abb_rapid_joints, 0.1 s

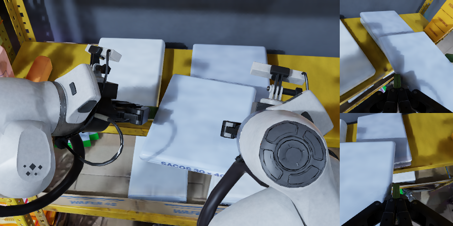R joints 4 -57 23 -154 0 139 37, 388 -143 460, 69 -5 -72, -16 -98 -9, 0. L joints -64 -46 36 -154 -14 166 20, 443 46 450, 45 -72 -53, -62 -68 40, 0. Camera -125 -9 1078, 67 2 -74, 2 -100 -1
T_ROB_R: MoveAbsJ [4.2,-57.2,22.7,-154.5,0.1,139.5,37.2], vmax, fine, tool0;
T_ROB_R: g_MoveTo 0.1;
T_ROB_L: MoveAbsJ [-63.7,-45.9,36.3,-153.9,-13.9,166.0,20.1], vmax, fine, tool0;
T_ROB_L: g_MoveTo 0.1;

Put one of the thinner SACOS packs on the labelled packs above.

T_ROB_R: MoveAbsJ [2.4,-48.0,19.0,-151.8,-1.0,148.6,31.2], vmax, fine, tool0;
T_ROB_R: g_MoveTo 0.5;
T_ROB_L: MoveAbsJ [-72.1,-37.6,40.5,-147.5,-16.6,171.9,20.5], vmax, fine, tool0;
T_ROB_L: g_MoveTo 0.2;
